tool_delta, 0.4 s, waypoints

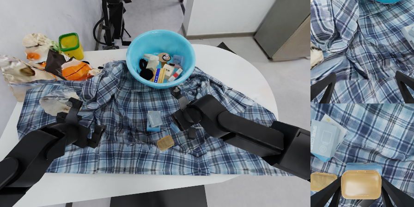R 103 497 220, -19 95 25, 81 1 59, 60. L -221 453 180, 23 74 63, 94 0 -35, 100. Base. Camera 569, 0 87 50, 100 0 0

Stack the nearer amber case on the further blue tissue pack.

R494497511500500500498 L500500500500500500499 B500500500
